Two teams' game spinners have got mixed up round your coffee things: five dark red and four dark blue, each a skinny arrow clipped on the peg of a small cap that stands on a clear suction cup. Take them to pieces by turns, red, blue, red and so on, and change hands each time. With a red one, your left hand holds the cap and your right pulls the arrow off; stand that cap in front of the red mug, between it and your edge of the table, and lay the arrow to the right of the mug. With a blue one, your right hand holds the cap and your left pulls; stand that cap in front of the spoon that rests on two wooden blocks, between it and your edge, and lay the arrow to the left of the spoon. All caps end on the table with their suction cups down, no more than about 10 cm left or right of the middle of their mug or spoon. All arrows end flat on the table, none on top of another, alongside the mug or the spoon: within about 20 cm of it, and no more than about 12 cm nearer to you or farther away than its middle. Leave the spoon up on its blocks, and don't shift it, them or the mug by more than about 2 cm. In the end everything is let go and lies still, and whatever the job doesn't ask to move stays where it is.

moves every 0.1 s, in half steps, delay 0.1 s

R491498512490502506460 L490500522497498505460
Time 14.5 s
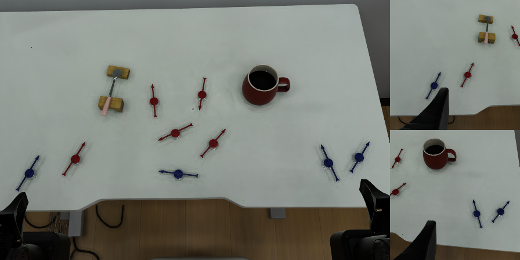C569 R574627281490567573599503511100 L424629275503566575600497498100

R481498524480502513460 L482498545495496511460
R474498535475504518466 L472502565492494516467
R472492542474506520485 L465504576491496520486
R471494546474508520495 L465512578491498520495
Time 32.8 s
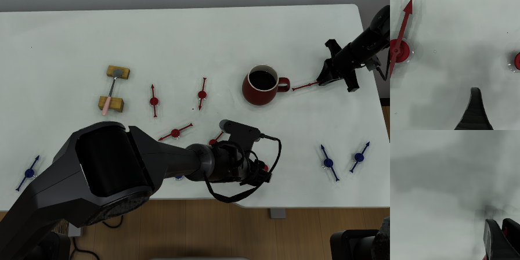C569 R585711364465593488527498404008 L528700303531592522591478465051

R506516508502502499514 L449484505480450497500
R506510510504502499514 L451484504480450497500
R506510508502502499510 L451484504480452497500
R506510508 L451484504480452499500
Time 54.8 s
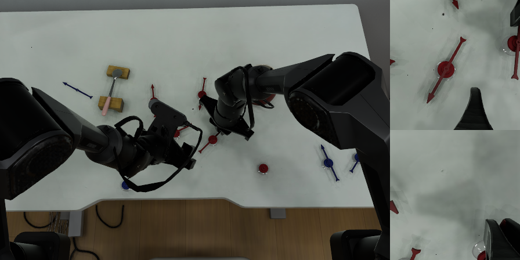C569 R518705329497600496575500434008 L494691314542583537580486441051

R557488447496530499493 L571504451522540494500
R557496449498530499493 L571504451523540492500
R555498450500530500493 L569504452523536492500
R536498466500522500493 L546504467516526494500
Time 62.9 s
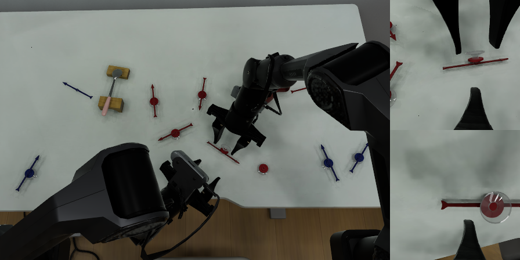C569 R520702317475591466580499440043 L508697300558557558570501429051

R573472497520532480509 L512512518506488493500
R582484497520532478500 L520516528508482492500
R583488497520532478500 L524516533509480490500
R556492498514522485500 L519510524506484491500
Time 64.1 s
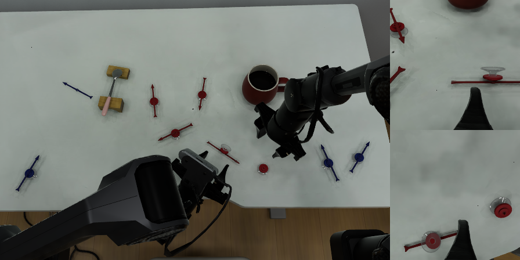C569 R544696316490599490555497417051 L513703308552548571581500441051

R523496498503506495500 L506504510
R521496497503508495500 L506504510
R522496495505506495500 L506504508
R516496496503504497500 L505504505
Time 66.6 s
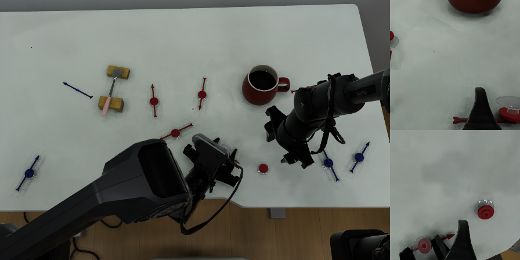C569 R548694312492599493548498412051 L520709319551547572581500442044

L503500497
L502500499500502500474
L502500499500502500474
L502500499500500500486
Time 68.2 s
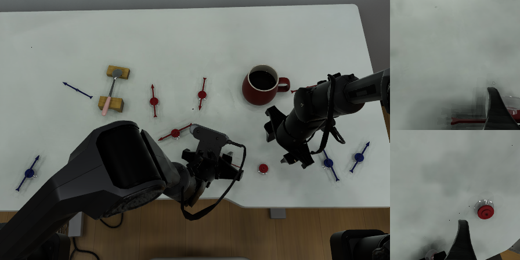C569 R548694312492599493548498412051 L518706314542575551589478459025

L500488492456474495490
L503490490455476496490
L503490490455476496490
L501490488453474496490
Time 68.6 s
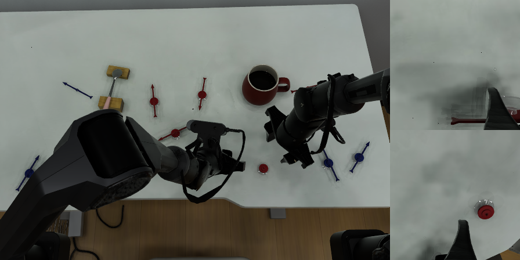C569 R548694312492599493548498412051 L518707312537586536592470477025

L501490488453474496490
L502490486453476498490
L502488486455478498490
L502488484455478498490
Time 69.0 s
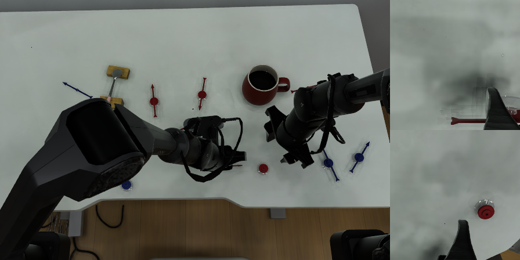C569 R548694312492599493548498412051 L517707310533593517594467497025

L504490485452478500490
L502492484452478502490
L501498482451478504490
L497502479449480505490
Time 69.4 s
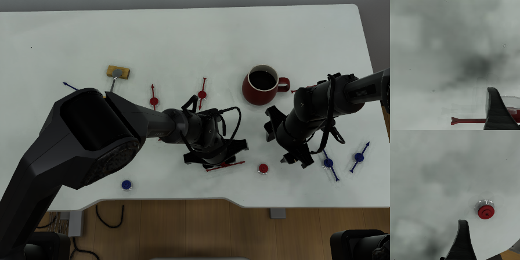C569 R548694312492599493548498412051 L518705309533594499593468516025

L497502479449482505490
L497502479449484505490
L497500479449484505490
L499500479448486507490
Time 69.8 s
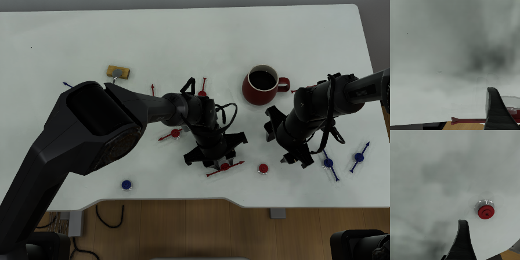C569 R548694312492599493548498412051 L518706307531592477592477531025

L499498479448486507490
L501498482447488507490
L501498482447490507490
L500496484462492504490
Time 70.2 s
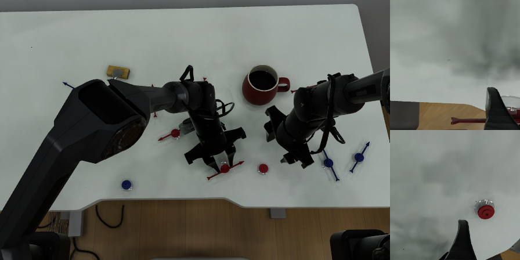C569 R548694312492599493548498412051 L518708305530584455591490541025

L500492485477494502490
L503490490489496501490
L506490493494498500490
L506492493494498498490
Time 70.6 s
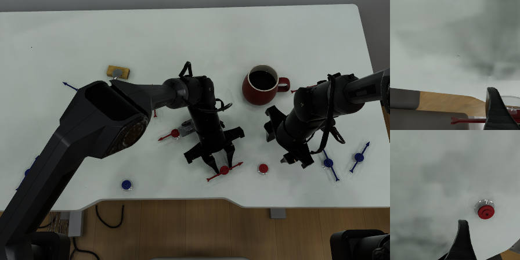C569 R548694312492599493548498412051 L517708304529580447590496544025

L504494493
L502496494
L501496496
hold
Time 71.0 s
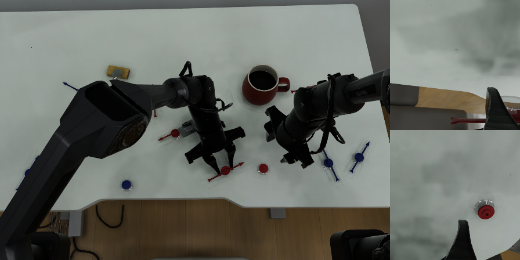C569 R548694312492599493548498412051 L518707303530579446590497544025

hold
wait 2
L499508498495498503490
L499516496491500504490
L499520496493500504490
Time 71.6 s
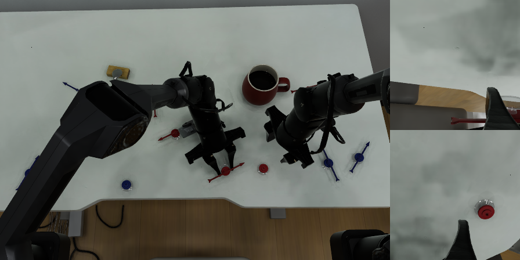C569 R548694312492599493548498412051 L518708303530578444590498544025

L499518498
L498510499498500501519
L500504500500500500519
L499502502500500500512
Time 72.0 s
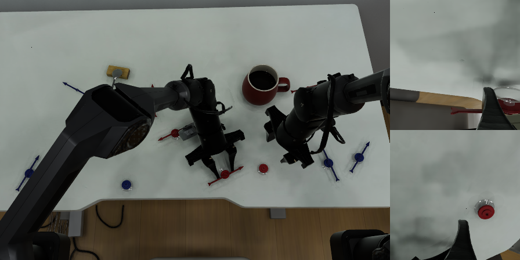C569 R548694312492599493548498412051 L518710302529576442590500544036

hold
L497492510
L494482515
L488470524
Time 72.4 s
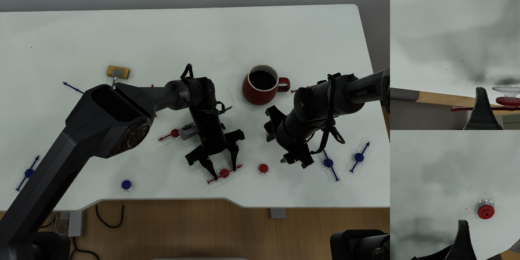C569 R548694312492599493548498412051 L517710303529576441589501545043

L484460531
L485458527513504499500
L487460517523508498500
L488474507535516499500
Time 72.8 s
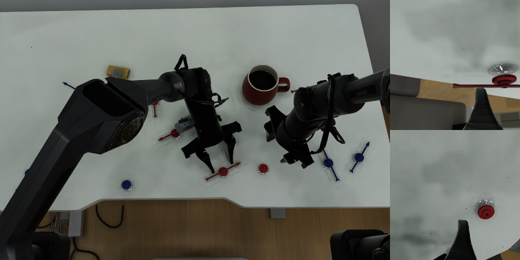C569 R548694312492599493548498412051 L515705306529576442589500545043

L491486502544522499500
L494494500546526498509
L493494502547528496509
L491494502547528494500
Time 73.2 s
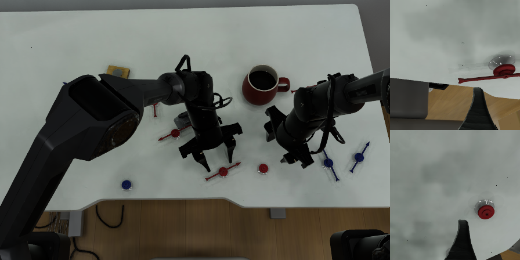C569 R548694312492599493548498412051 L514702306525586456593492536049

L491494504547530494500
L493494502547532494500
L493492502547532494500
L493492502545534493500
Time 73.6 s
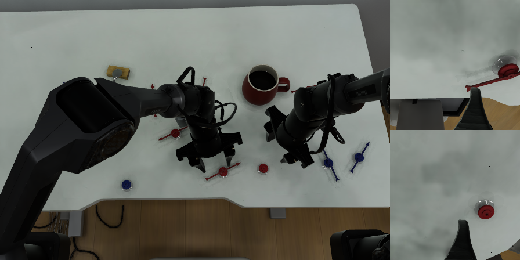C569 R548694312492599493548498412051 L512701305522594472597483519051

L493492502545534493500
L493492502543536493500
L495490503543536493500
L497488503542538490500
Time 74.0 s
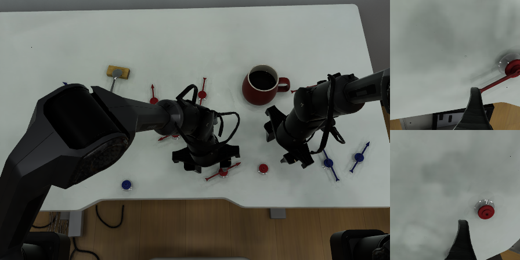C569 R548694312492599493548498412051 L510701303521597488598479499051

L496488501542540490500
L496488499542540490500
L498488499540540490500
L501486498540540488500
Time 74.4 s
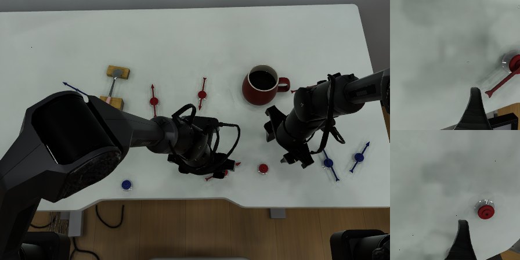C569 R548694312492599493548498412051 L508700302523597503595478476051

L501484498538542487500
L501484498538542487500
L501484498538542487500
L503482497538542487500
